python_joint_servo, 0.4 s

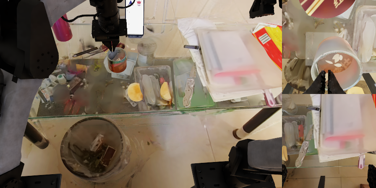R joints -14 77 99 -84 -5 -12, 275 -331 307, 48 -3 -88, -3 -100 1, 94. L joints -31 137 130 -80 -1 -32, 407 34 86, 5 -2 -100, 1 -100 2, 6. Camera -82 0 558, 54 -8 -84, -8 -100 5
right.servo_j([-0.250, 1.340, 1.729, -1.464, -0.093, -0.202])
right.gripper.move(0.094)
left.servo_j([-0.548, 2.385, 2.276, -1.404, -0.012, -0.564])
left.gripper.move(0.006)

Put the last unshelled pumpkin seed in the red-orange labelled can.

left.servo_j([-0.575, 2.441, 2.346, -1.438, 0.006, -0.666])
left.gripper.move(0.000)
